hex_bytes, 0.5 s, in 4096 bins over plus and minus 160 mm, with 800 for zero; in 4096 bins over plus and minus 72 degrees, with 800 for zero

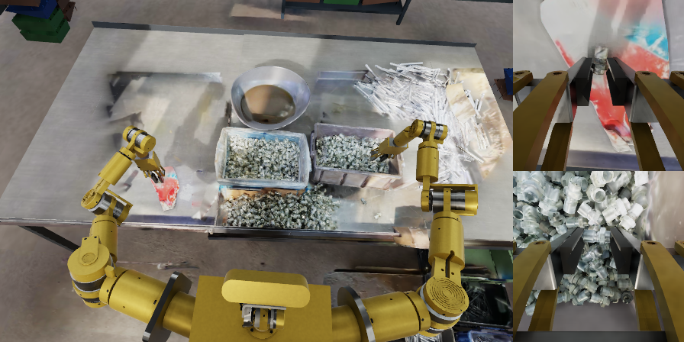R 586 1218 755, 2 97 26, 100 0 -9, 30. L -458 1289 672, 0 100 1, 100 -1 7, 16. Camera 1313, 1 87 49, 100 -1 0

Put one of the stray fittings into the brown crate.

7F0808822800800800FFF800800800800800800FFF
